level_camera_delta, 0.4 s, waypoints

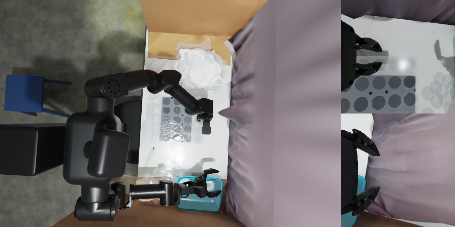R 300 1271 -351, 95 29 11, 11 1 -99, 105. L 224 1447 7, 6 98 -20, -100 6 2, 39. Camera 1470, 0 100 3, 100 0 0

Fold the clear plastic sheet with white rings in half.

L499507501500500500461
